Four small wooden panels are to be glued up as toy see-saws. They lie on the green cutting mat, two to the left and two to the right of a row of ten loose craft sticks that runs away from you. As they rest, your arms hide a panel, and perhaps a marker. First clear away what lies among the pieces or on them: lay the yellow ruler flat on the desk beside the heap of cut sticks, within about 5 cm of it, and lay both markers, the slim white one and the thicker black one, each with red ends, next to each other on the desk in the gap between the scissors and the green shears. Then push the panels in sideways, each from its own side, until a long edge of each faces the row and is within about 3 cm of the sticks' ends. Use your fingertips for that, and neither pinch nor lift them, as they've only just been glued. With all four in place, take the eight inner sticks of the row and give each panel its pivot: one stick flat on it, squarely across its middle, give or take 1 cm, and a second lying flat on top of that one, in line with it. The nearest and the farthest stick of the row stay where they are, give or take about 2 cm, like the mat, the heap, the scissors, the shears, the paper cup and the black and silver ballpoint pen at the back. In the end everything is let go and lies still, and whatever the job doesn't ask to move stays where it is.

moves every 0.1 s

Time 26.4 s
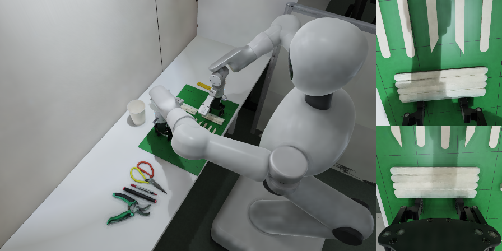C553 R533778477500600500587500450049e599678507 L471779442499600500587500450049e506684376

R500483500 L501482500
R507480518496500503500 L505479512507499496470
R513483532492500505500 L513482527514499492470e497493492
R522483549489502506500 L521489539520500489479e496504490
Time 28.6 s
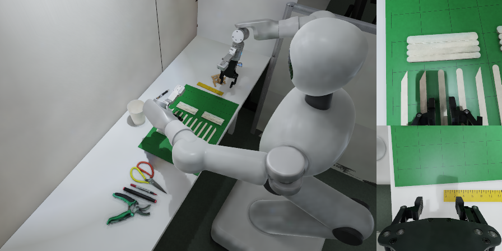C553 R548761512482594471585500447049e635676515 L485777470528582551587500451019e506697373

L500511498
L500507499499501501487
L501507498499500501487
L501506497499500500492
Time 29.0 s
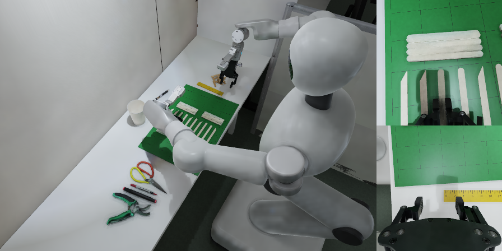C553 R548761512482594471585500447049e635676515 L485779471528582551587501451008e507698373

L501505497
L501494497
L501483497
L492482484
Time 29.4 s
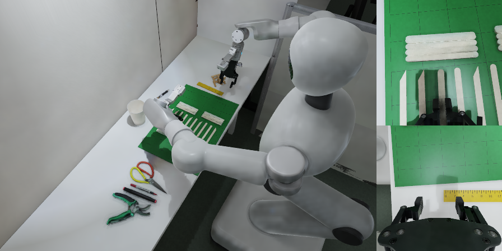C553 R548761512482594471585500447049e635676515 L486776470528582550587500451008e506696372

L484488471
L478497461
L477502458
L481506465
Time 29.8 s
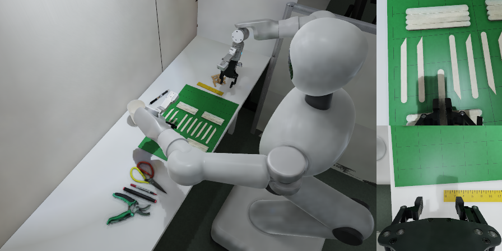C553 R548761512482594471585500447049e635676515 L478774455528582551587501451008e502694360

L486507474
L495510486
L498512494
L500508498
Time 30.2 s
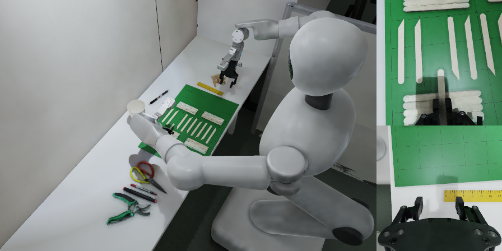C553 R548761512482594471585500447049e635676515 L475776450528582550587500451008e502694357

L500504499
L499502499
L500502498
L500502498
L500502499
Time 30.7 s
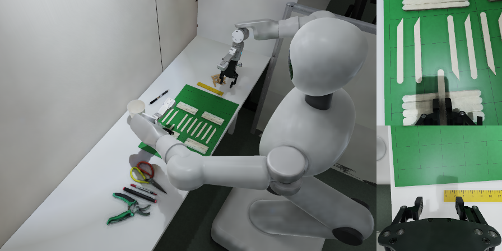C553 R548761512482594471585500447049e635676515 L475777450528582550587501451008e502695357

hold
hold
hold
hold
L500500500500500500511
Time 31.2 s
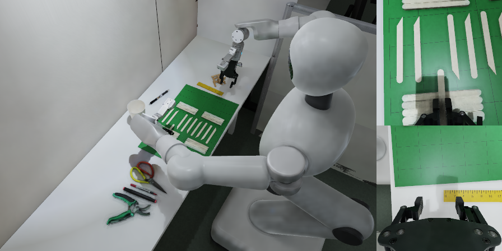C553 R548761512482594471585500447049e635676515 L475777450528582550587500451009e502695357

L500499500500500500511
L500493500500500500509
L500487500
L502486518500499500500
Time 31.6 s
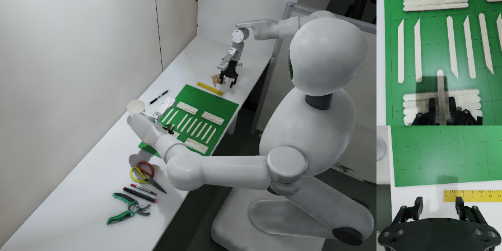C553 R548761512482594471585500447049e635676515 L475775450528582550587500451018e502694357

L506488535500498500500
L511494548501498500500
L510500550501497500500
L510507541500497500500
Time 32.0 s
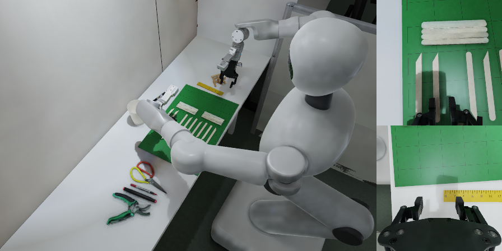C553 R548761512482594471585500447049e635676515 L478774468525582551589501454018e506695372

L508509530
L503506515
L502502505
hold
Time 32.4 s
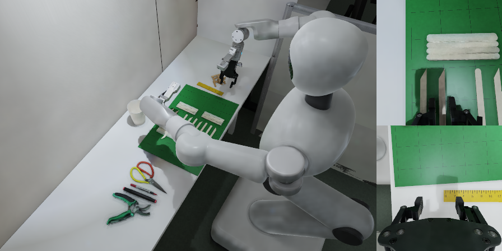C553 R548761512482594471585500447049e635676515 L480776474524583551589501455018e509698379

hold
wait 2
L500503501501499499500
L500508501
L500511500
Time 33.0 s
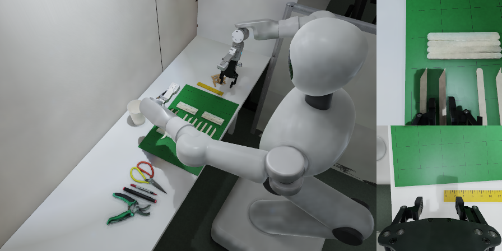C553 R548761512482594471585500447049e635676515 L479778474525582552590501456018e510699380

L501509500
L500506500500500500487
L501506499499500500487
L502506498499500500492
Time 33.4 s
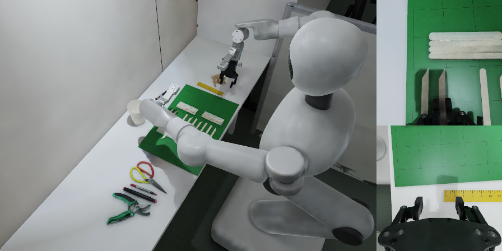C553 R548761512482594471585500447049e635676515 L479779474524581553590501456008e510700380

L502505498
L502494498
L502483498
L497481483500502500500
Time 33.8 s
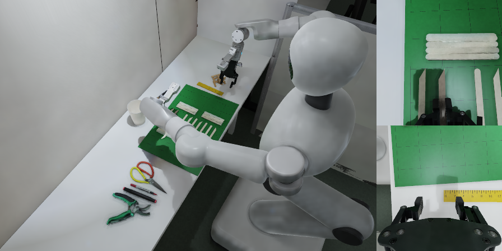C553 R548761512482594471585500447049e635676515 L480776472525582552589500455008e508698376

L492485467
L489494454500502500500
L490499451499504501500
L492504460499503501500
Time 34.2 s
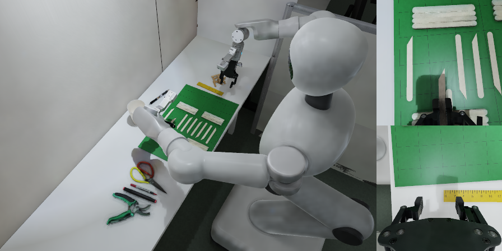C553 R548761512482594471585500447049e635676515 L476773455527582551588501452008e502694361

L494506470
L498508485
L499510495
L501507500
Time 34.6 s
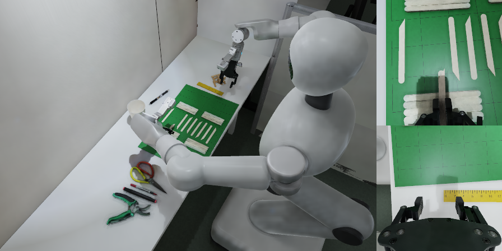C553 R548761512482594471585500447049e635676515 L476776450527582551588501452008e502694356

L500503500
hold
hold
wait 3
L500500500500501500511
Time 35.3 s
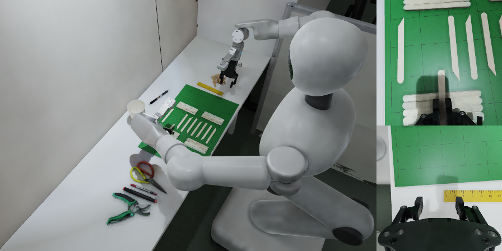C553 R548761512482594471585500447049e635676515 L476777450527582550587501452008e502694357

L500500500500501500511
L501493499500500500509
L501487499
L517488515
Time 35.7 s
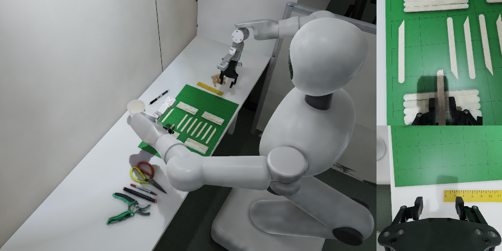C553 R548761512482594471585500447049e635676515 L476774450526582550588501452019e501693356

L535493531
L539501532
L530508525
L516508512
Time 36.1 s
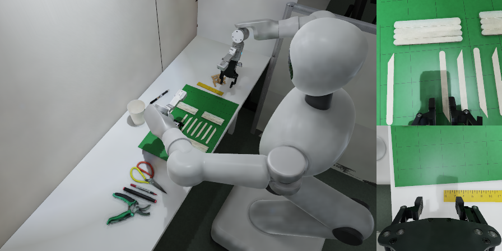C553 R548761512482594471585500447049e635676515 L488775461527582550587501451019e502693360

L508502504
L500499501
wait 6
L501505500
L501509500
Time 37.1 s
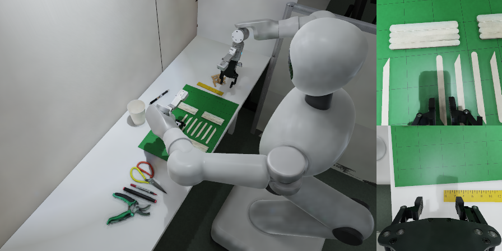C553 R548761512482594471585500447049e635676515 L489777462527582550587501451019e502694361

L501511500
L500510499
L499507499500500500487
L499506498499500500487
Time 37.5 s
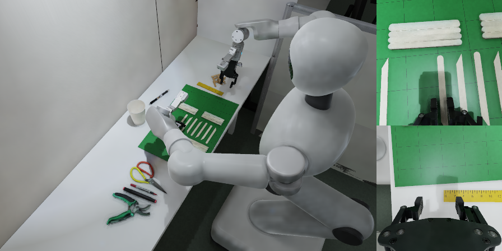C553 R548761512482594471585500447049e635676515 L489778462527581551587501451014e503696361

L500506497499500500492
L501505497
L501494497
L501483497
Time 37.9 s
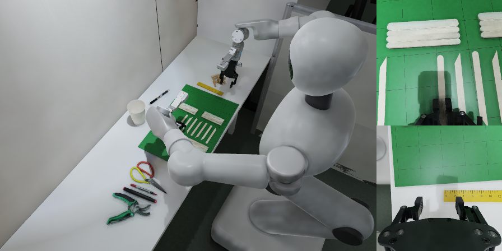C553 R548761512482594471585500447049e635676515 L489777462528582550587500451008e503695362

L504481515
L508487533501500502500
L515496544
L514500546501500502500
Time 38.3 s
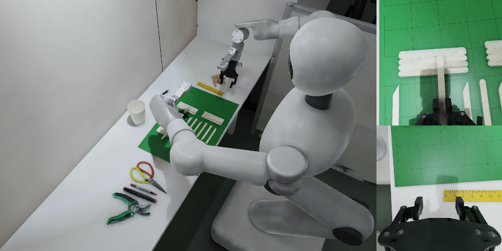C553 R548761512482594471585500447049e635676515 L493773475526582551587503451008e505694371

L512504538
L508506528
L503509514
L502510504e504511503
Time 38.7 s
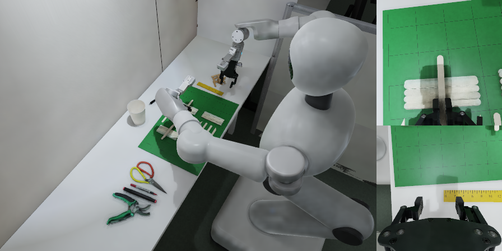C553 R548761512482594471585500447049e635676515 L496776485526582551587504451008e510697381

L499507499e500508497
L500502500
hold
hold
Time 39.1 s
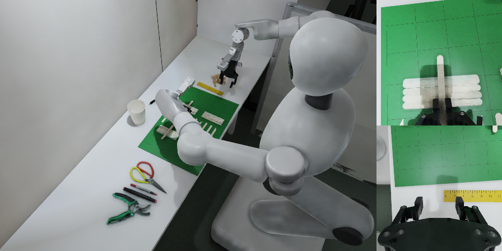C553 R548761512482594471585500447049e635676515 L496777484526582551587503451008e511699381

hold
L500500499500500501511
L500500499501500501511
L499493500501500500509
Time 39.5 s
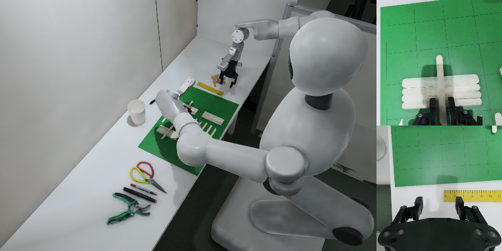C553 R548761512482594471585500447049e635676515 L496777484525582552587504451017e510699379

L499487500
L499486482
L499490463499500499500
L496497450
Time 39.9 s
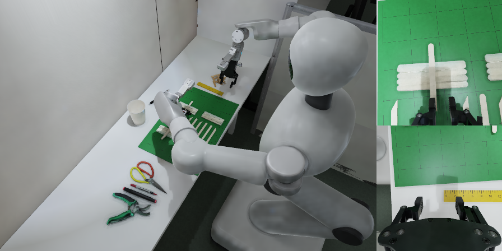C553 R548761512482594471585500447049e635676515 L496773477526582551587503451018e506696372

L498502447499500499500
L499509455
L499511467
L501507483
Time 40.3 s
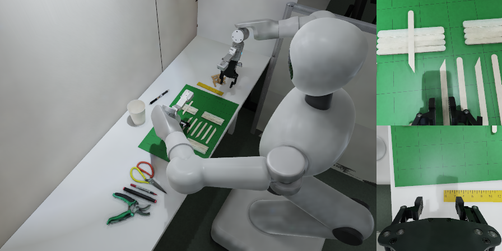C553 R548761512482594471585500447049e635676515 L495775460527582551587502451018e502695355

L501503493e500505494
Le501505498
L502501500
hold
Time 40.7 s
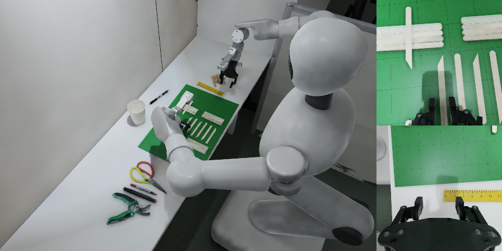C553 R548761512482594471585500447049e635676515 L495775459527582551587502451018e502696353

hold
hold
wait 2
L500505499
L501510500500500499500
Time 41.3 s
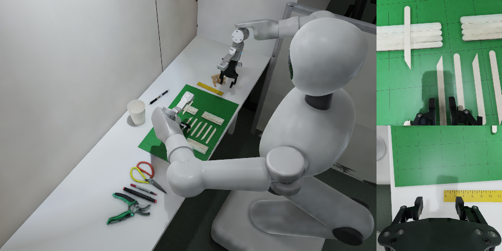C553 R548761512482594471585500447049e635676515 L495777458527582551587501451018e502697353

L501511500
L501510500
L500506500500501500487
L500507499499500500487
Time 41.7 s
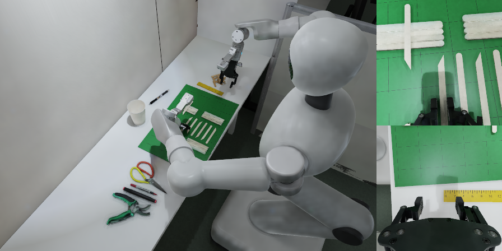C553 R548761512482594471585500447049e635676515 L495778459527581551587502451011e502698354

L501506497499500500493
L502506497
L502494498
L502483498
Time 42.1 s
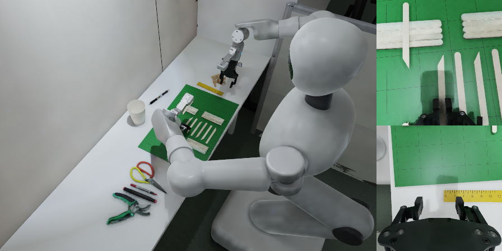C553 R548761512482594471585500447049e635676515 L495779459527582551587501451008e502698354

L501481518
L500484539501500501500
L503492552501501502500
L502497555502500502500
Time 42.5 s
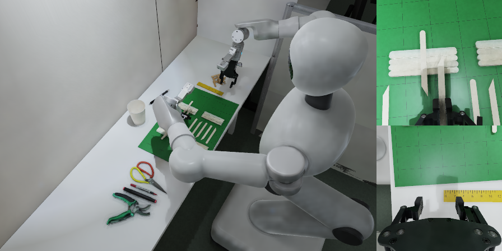C553 R548761512482594471585500447049e635676515 L495773470527582550587502451008e504696365

L503502545
L503506533
L500509516
L500510505
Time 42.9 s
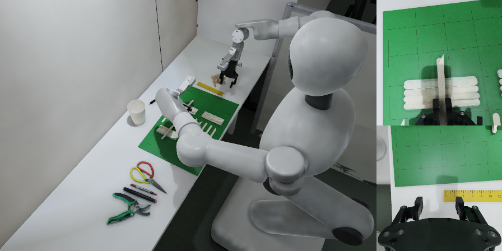C553 R548761512482594471585500447049e635676515 L496775484526582552587504451008e510699380

L499507499
L501502500
hold
hold
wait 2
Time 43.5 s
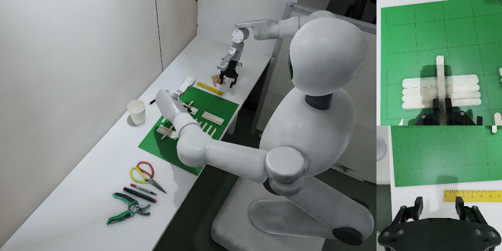C553 R548761512482594471585500447049e635676515 L496777484526582552587503451008e510700380

L500500501500500501511
L500500501500500501511
L500493500500500500508
L499486500
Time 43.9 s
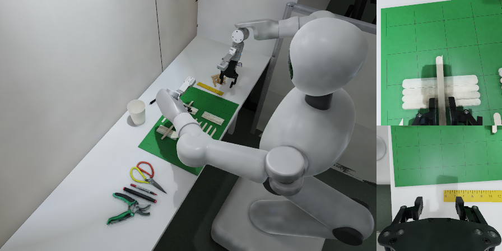C553 R548761512482594471585500447049e635676515 L496775484525582551587504451018e509699378

L508487486
L518491473
L527496457499500499500
L534498451499501498500
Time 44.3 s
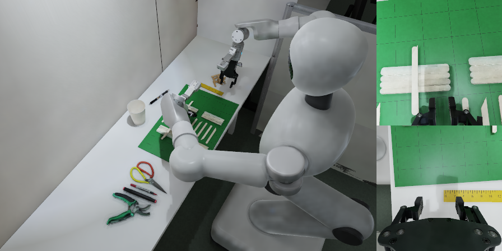C553 R548761512482594471585500447049e635676515 L504773472525582551587503452018e504697363

L533502451
L531505454e496509450
L525507464500500498500e500510462
L519507474
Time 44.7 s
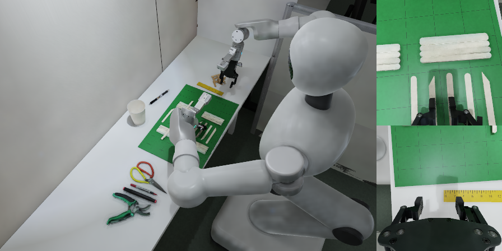C553 R548761512482594471585500447049e635676515 L515775455527582551587502451018e502699346

L509504488
L503502496
hold
hold
L500505499
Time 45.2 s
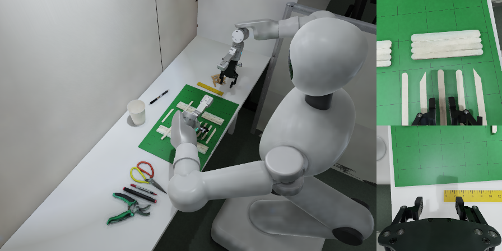C553 R548761512482594471585500447049e635676515 L516776453527582551587501451018e502699343

L500510499499501500500
L500511499
L500509500
L500507500500500500488
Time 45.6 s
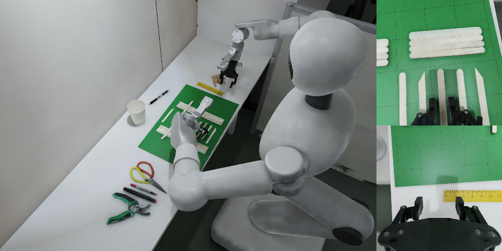C553 R548761512482594471585500447049e635676515 L516778454528582551587502450015e502700344

L500507499499500500488
L501506497499500500493
L502506497
L502494497
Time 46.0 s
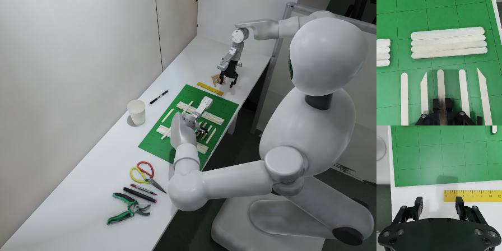C553 R548761512482594471585500447049e635676515 L516779454527582551587502450008e502700345

L502483497
L511482513
L520487529
L530495538500500500500
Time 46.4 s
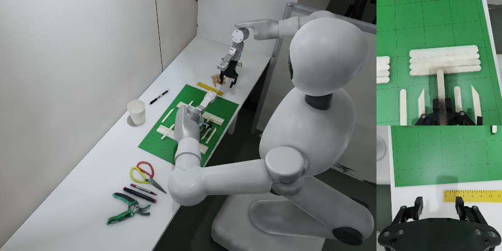C553 R548761512482594471585500447049e635676515 L522774460527582550587501451008e502700350

L531500540
L526503532
L519505524501499499500e508515521
L508508512e506513510
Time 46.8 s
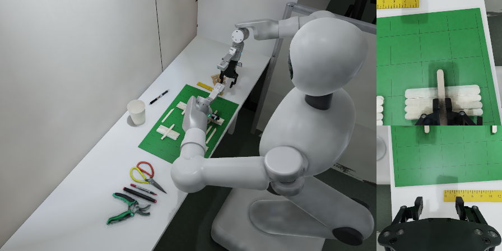C553 R548761512482594471585500447049e635676515 L531775472527582550587501451008e504704361

L504509504
L499505501
L500502501
hold
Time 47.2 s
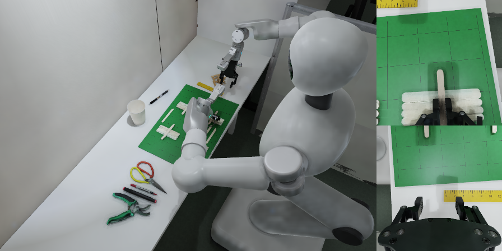C553 R548761512482594471585500447049e635676515 L531777472527582550588501452008e505706361

hold
L500500500500500500511
L500500500500500500511
L500493500500500500509
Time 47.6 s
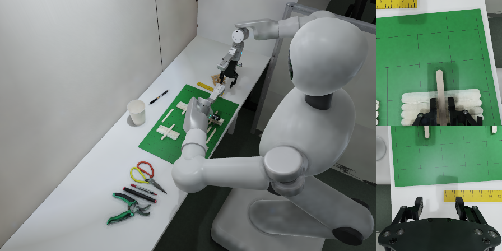C553 R548761512482594471585500447049e635676515 L531777472527582550588501452017e505705361

L499487500
L492485484
L486488468500501500500
L481497457
